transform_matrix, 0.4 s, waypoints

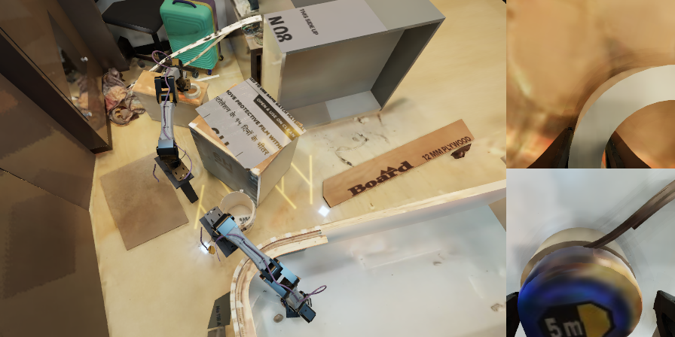R 64 -638 49, -2 -1 -100, -59 -81 2, 88. L 339 696 297, 18 26 -95, 82 -57 0, 21. Camera -63 -488 1559, 28 34 -90, 77 -63 0
right matrix: 0.807 -0.590 -0.019 0.064 -0.590 -0.807 -0.014 -0.638 -0.007 0.023 -1.000 0.049; gripper: 0.088
left matrix: 0.540 0.823 0.178 0.339 0.781 -0.568 0.259 0.696 0.315 -0.001 -0.949 0.297; gripper: 0.021

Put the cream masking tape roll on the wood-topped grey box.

right matrix: 0.808 -0.589 -0.017 0.064 -0.589 -0.808 -0.003 -0.635 -0.012 0.012 -1.000 0.047; gripper: 0.089
left matrix: 0.541 0.822 0.177 0.338 0.781 -0.569 0.258 0.695 0.312 -0.001 -0.950 0.295; gripper: 0.000
